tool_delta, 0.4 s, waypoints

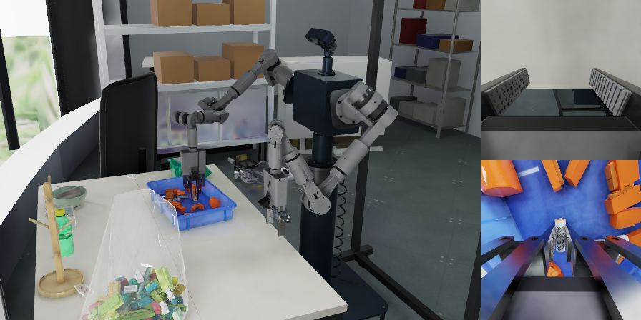R -189 808 1786, -1 100 1, -96 0 -28, 13. L 113 733 1360, 3 100 1, -35 0 94, 81. Camera 837, 0 34 94, 100 0 0

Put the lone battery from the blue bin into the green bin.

R455499416500501502487
